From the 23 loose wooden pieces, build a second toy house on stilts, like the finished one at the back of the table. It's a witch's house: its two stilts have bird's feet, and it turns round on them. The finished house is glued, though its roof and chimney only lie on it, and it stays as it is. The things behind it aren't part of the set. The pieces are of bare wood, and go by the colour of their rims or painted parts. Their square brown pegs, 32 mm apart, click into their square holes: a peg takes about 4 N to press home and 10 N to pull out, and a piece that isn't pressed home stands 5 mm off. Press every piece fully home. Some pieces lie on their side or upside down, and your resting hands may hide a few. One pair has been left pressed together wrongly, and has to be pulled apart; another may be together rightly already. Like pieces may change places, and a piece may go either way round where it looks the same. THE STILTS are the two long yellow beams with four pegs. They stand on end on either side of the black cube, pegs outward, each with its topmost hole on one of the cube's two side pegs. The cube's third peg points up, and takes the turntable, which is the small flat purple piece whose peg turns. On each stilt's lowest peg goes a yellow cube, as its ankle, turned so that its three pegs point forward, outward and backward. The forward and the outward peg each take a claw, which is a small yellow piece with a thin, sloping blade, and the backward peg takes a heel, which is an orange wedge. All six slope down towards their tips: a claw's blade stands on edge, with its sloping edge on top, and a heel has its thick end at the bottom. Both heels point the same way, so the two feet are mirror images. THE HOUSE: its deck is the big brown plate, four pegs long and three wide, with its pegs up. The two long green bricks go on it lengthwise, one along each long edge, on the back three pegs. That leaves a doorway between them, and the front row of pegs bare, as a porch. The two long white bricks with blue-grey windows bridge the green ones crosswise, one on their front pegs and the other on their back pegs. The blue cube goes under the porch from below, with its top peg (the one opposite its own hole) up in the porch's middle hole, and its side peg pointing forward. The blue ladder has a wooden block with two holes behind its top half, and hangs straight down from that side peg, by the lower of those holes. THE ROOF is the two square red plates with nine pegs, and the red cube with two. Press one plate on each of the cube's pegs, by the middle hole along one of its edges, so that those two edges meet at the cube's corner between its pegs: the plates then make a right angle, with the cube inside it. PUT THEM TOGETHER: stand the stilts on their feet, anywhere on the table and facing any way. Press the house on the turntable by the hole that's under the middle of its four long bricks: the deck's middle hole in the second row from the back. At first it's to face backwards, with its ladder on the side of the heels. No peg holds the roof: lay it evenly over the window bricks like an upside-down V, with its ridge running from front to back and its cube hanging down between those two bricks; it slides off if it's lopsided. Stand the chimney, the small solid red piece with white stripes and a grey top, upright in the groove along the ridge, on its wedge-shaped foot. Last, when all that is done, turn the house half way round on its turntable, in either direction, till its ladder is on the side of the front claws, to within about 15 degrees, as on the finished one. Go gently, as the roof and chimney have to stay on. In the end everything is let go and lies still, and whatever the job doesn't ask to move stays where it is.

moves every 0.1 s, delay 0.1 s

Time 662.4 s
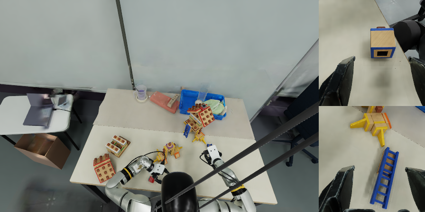C548 R584725366496563578592472528055e602697289 L520738326579551466460501408054e454705308

R519523507482516509500 L499502497
R518521508483515509500
R514517502487511505500
R512514502490509505500
R511512504491509505500
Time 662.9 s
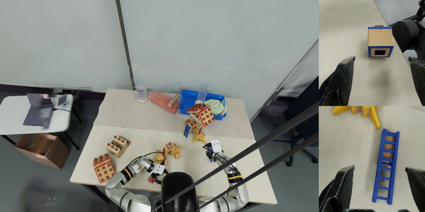C548 R589732369500578563598489514055e599698300 L520738326579551465460499408054e454705308

R511511506491509505500
R510508504493507503500
R509508502494506502500
R508507503494505503500
R508506504494506503500e497491511
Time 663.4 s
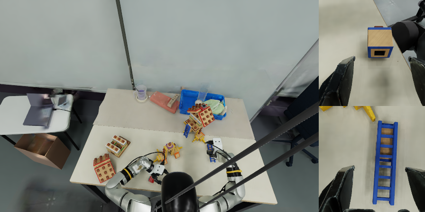C548 R591735371499584554600498505055e597697306 L520738326579550465461499408054e454705308

R510506504494506502500
R509505503495506502500
R506503503498504501500
R504502501
R502500501
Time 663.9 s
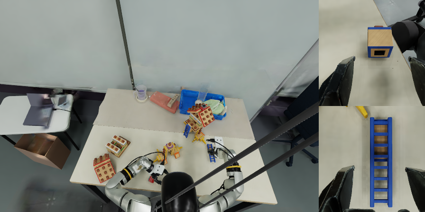C548 R593738372499588548600502499055e595694309 L520738326579550465461499408054e454705308

R502499502
R503499502
R502499501
R502498502
R501499501
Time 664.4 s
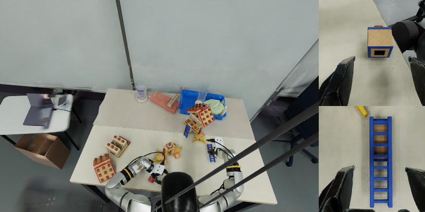C548 R594738372499588548600502498055e595695309 L520738326579550465461499408054e454705308

hold
hold
hold
R501507505 L507504498
R502514510 L514508495
R504520513 L518511493
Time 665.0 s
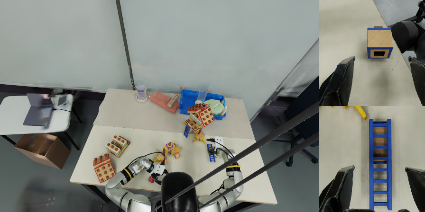C548 R594739373499587549600502498055e595695310 L521739325579550465461498408054e455706308

R505521510 L515512492
R504517508 L513511493
R503511505 L508507495
R502509504 L508506496
R502509504 L507506497
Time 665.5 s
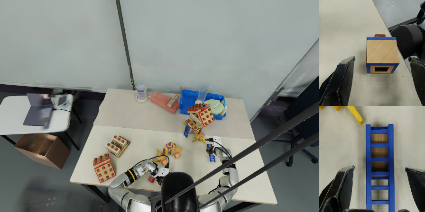C548 R594745377500587549600502498055e592696314 L527743323579550465461498408054e457709309

R501509504 L508506496
R501508503 L506506497
R501507503 L506506497
R501507504 L507505497
R501506503 L505504498
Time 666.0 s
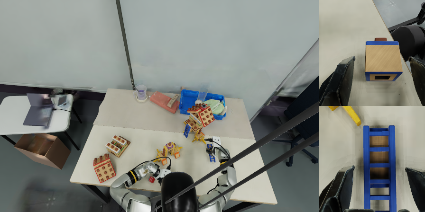C548 R595749379500587549600502497055e590697315 L529744322579550465461498408054e459710309

R501504501 L503503499
R501502500 L502502499
R500501500500499500460 L502502499501500500460
R499500500501499500460 L502501499501500500460
R499500500501499499460 L502501499501500500460
